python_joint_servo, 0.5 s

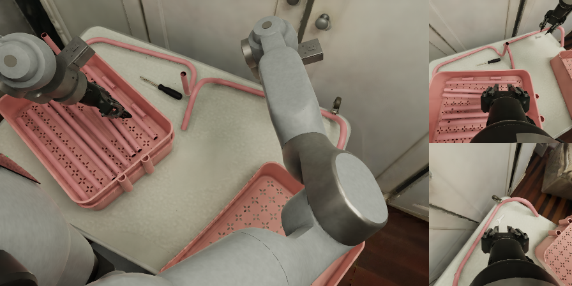R joints -9 74 -43 59 128 1 80, 632 -166 76, 25 -26 -93, -74 -67 -1, 31. L joints 1 -22 77 -129 -112 15 -53, 355 178 126, 41 -13 -90, -22 -97 4, 31. Camera 103 -266 833, 38 26 -89, 57 -82 0
right.servo_j([-0.149, 1.300, -0.746, 1.033, 2.237, 0.011, 1.390])
right.gripper.move(0.031)
left.servo_j([0.016, -0.390, 1.348, -2.252, -1.952, 0.266, -0.934])
left.gripper.move(0.031)

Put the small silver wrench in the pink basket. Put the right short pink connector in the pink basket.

right.servo_j([-0.119, 1.310, -0.797, 1.001, 2.276, 0.019, 1.368])
right.gripper.move(0.030)
left.servo_j([0.084, -0.359, 1.301, -2.215, -1.939, 0.255, -0.942])
left.gripper.move(0.030)
